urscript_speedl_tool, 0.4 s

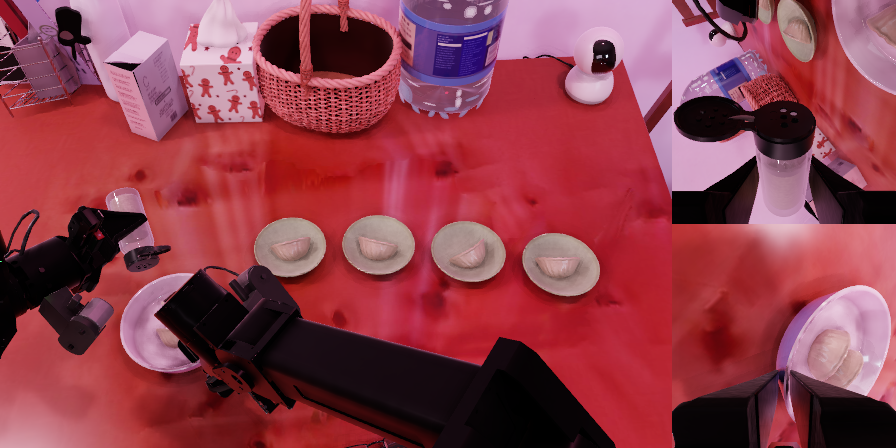R -177 682 323, -39 83 39, -62 -55 56, 10. L -257 555 425, 57 34 75, -56 83 5, 38. Camera 708, -3 79 61, 100 3 0

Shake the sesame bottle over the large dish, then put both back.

speedl(in_tool([0.000, 0.000, 0.000, 0.00, 0.00, 0.00]), a=5) # right
rq_move(255) # right
speedl(in_tool([0.001, 0.001, -0.001, 0.01, -0.02, 0.01]), a=5) # left
rq_move(254) # left
